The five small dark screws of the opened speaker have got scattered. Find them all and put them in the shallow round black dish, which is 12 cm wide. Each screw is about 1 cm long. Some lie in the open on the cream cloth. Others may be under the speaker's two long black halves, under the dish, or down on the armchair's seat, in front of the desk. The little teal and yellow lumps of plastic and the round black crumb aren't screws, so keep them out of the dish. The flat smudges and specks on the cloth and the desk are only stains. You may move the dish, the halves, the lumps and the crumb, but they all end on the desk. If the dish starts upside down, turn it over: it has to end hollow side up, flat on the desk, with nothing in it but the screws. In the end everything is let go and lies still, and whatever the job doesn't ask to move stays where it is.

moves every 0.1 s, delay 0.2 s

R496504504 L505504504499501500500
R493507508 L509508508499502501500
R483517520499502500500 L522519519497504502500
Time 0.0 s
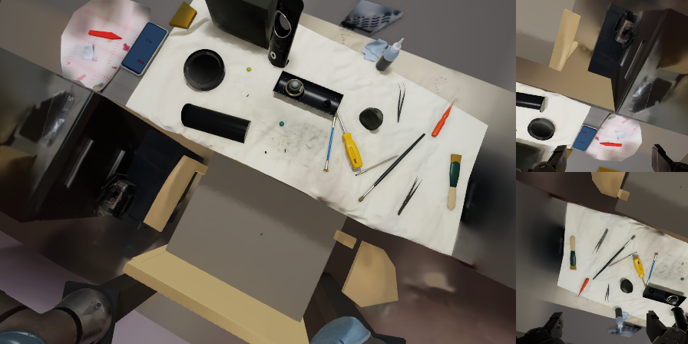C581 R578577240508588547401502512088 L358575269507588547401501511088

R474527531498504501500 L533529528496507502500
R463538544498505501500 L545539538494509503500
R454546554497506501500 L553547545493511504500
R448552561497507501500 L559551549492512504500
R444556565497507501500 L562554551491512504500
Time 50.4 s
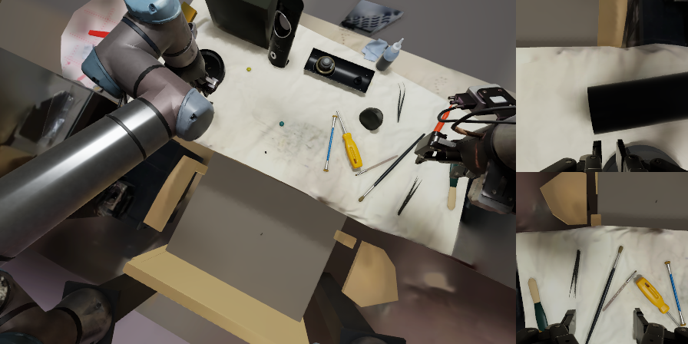C581 R571631270500600500410500543064 L444665326498600498411499545018

L533498394499504501500
L533498394499504501500
L533498394499504501500
L533499394499504500500
L533499394498504500500
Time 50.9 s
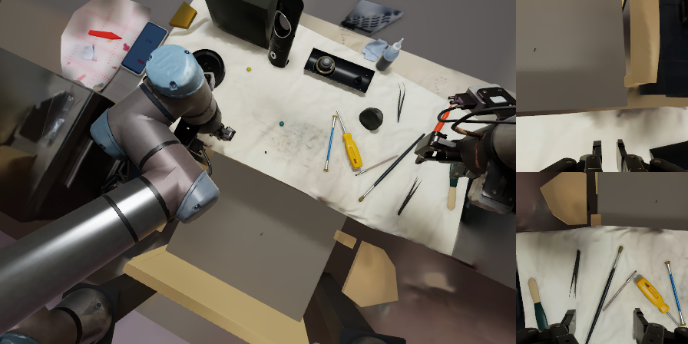C581 R571631270500600500410500543064 L454665294497600498413499549018

L533499394498504500500
L533499394498504501500
L533499394499504501500
L533498394499505501500
L532504395499505501500
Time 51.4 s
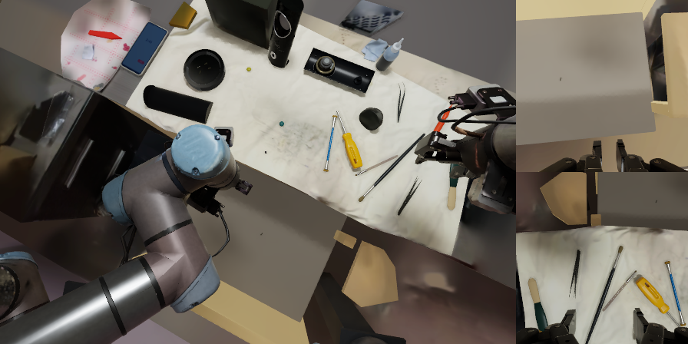C581 R571631270500600500410500543064 L464665263497600496415499552018

L532510396499505501500
L528532408498506501500
L524551419498507501500
L517573442497508501500
L510590461497508502500
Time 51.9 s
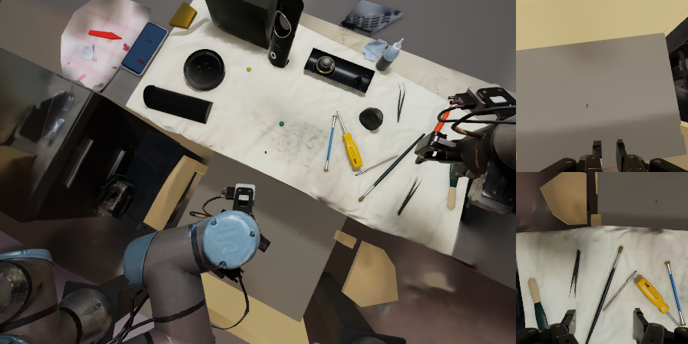C581 R571631270500600500410500543064 L474668233495600495418499557018

L505599477497508502500
L502605487497508502500
L500608493498508502500
L499609496498508502500
L498610497498508502500
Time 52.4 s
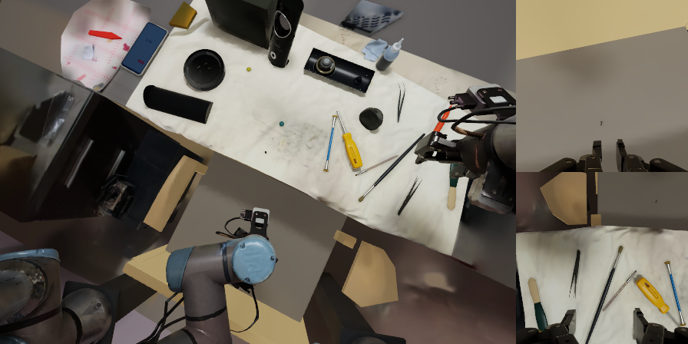C581 R571631270500600500410500543064 L478694221493600493423499563018

L498610498497508502500
L499601498497508501500
L499593499497507501500
L499575499498505501500
L499560499499504501500
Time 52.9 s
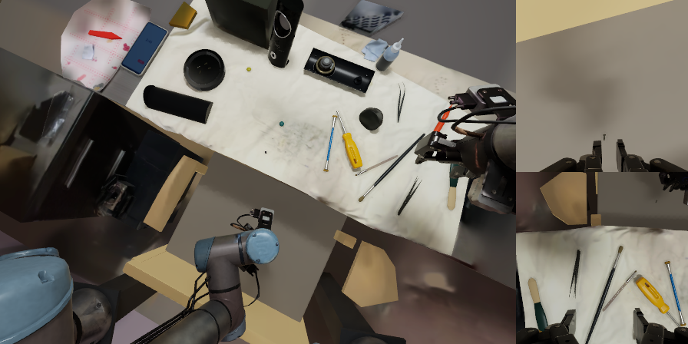C581 R571631270500600500410500543064 L478727220491599491428499570018

L499546499
L499536499
L500524499
L500515500
L500508499
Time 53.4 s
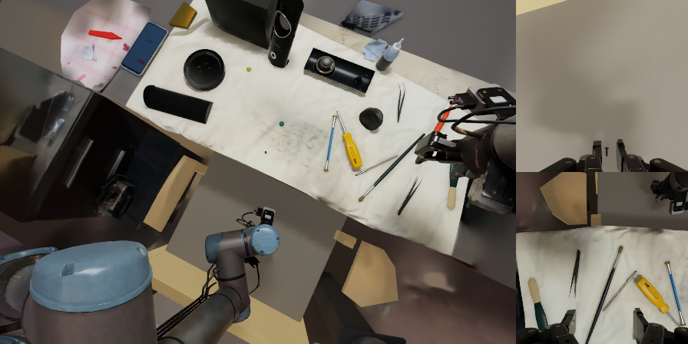C581 R571631270500600500410500543064 L478744220490599491431500572018

L500504499
L500502499
hold
hold
hold
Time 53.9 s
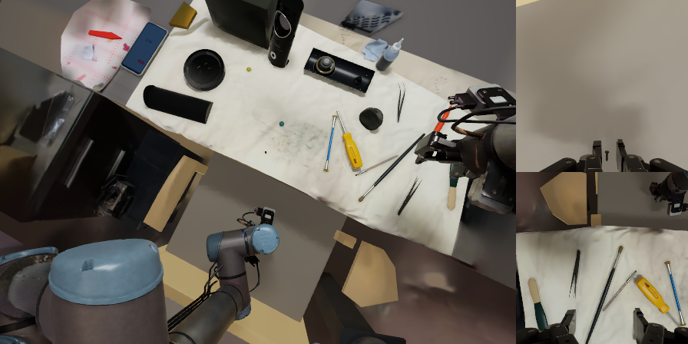C581 R571631270500600500410500543064 L477747220490599491431500572018

hold
L501502500
L501504500
L501506500500500500494
L501507500500500500494
L500507500500500500493
L500506500
L500504500
L500503500
L500502500500500500489
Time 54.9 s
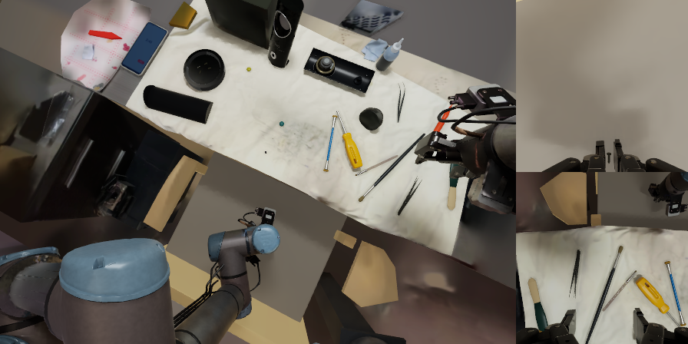C581 R571631270500600500410500543064 L478749220489599491431500573012

L500502500500500500489
L500501500500500500489
hold
hold
hold
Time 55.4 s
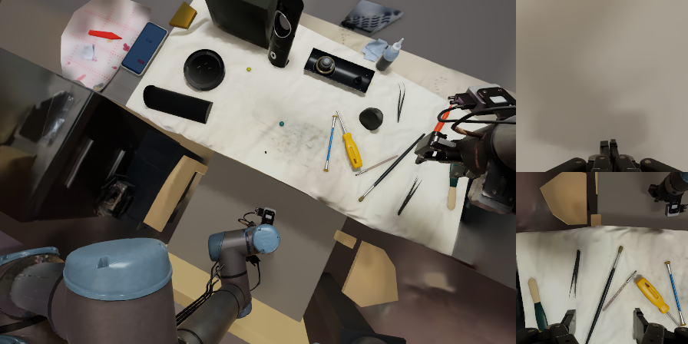C581 R571631270500600500410500543064 L478750220489599491431500573003

L500492500
L500485500
L500477500
L500471501
L500476500
L500483500
L500490500
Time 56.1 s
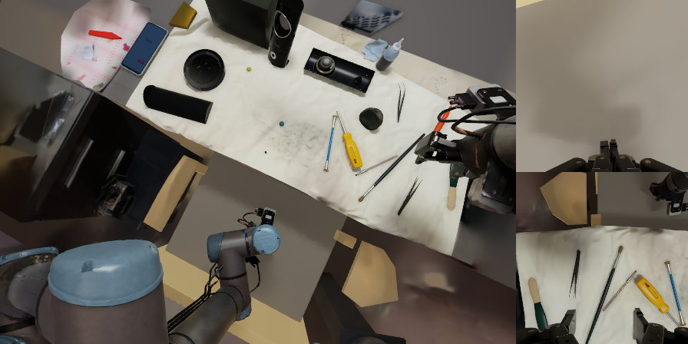C581 R571631270500600500410500543064 L478746220489599491431499573003

L500494500
L500496500
L500497501
L501498501
L501499501
